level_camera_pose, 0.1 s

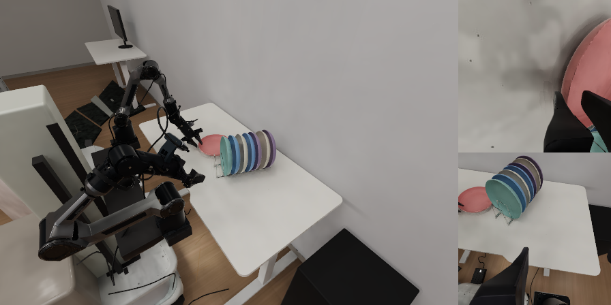R -122 484 498, 57 66 49, 69 -6 -72, 100. L -181 768 1015, 50 87 5, 86 -50 11, 30. Camera 805, 0 64 77, 100 0 0
R469621375557566549569494428100 L455692504550587505586450511030

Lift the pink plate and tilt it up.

L456694504550587505586450510029
